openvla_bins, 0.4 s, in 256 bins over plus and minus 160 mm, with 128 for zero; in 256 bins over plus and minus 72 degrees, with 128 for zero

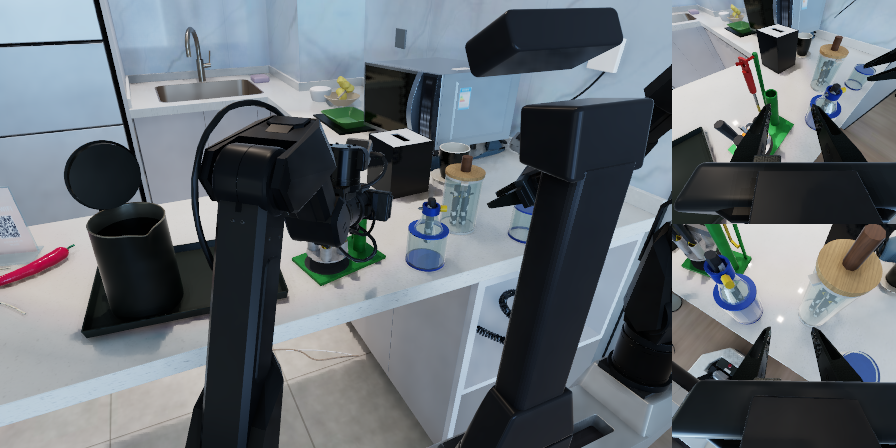R 336 -53 904, -64 28 72, 58 -44 69, 52. L 60 -55 807, 33 -23 91, 94 17 -30, 55. Camera 533, 0 -87 -49

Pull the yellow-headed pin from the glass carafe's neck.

77 127 98 130 87 113 68 193 119 143 123 139 137 91
